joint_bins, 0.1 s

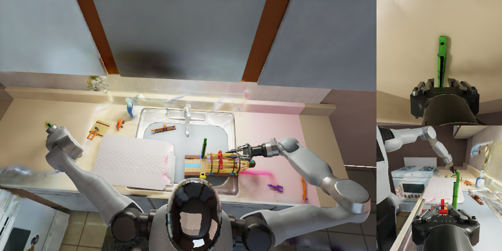R joints -124 -22 61 97 80 24 -66, 378 -169 192, -6 95 -29, 100 6 0, 19. L joints 134 37 -16 -54 3 -6 6, 524 861 33, 42 56 -72, -79 61 1, 37. Camera -95 11 1228, 52 3 -85, 6 -100 1

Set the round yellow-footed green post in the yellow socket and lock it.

128 128 128 128 128 128 128 48 132 128 126 132 127 127 128 95
